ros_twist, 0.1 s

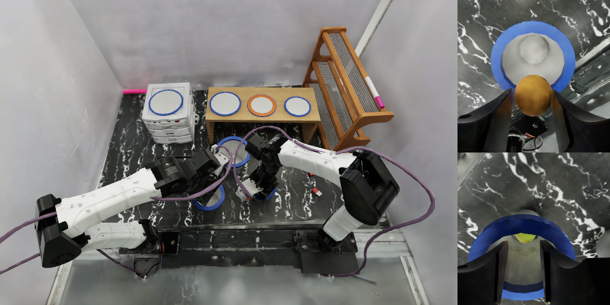R 174 -88 72, -30 27 -91, 65 76 1, 37. L 136 107 147, 31 -26 -91, -63 -77 0, 41. Camera -122 11 846, 51 2 -86, 0 -100 -2

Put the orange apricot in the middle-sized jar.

right_twist: {linear: {x: -0.016, y: -0.018, z: 0.050}, angular: {x: -0.03, y: 0.02, z: 0.00}}
right_gripper: {position: 0.037}
left_twist: {linear: {x: 0.022, y: -0.029, z: -0.009}, angular: {x: -0.04, y: 0.00, z: -0.07}}
left_gripper: {position: 0.035}
